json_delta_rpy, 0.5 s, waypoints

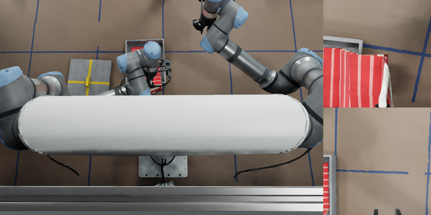R 568 -214 302, -1 0 -100, 3 -100 0, 27. L 345 73 167, -15 10 -98, -98 -15 13, 12. Camera -155 -6 1602, 25 1 -97, -1 -100 -1

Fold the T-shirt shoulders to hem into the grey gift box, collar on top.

{"right": {"position": {"x": -0.1, "y": 0.0, "z": 0.0}, "grip": 0.30}, "left": {"position": {"x": 69.6, "y": 2.7, "z": 57.8}, "rotation": {"roll": 0.6, "pitch": 2.3, "yaw": -6.3}, "grip": 0.00}}
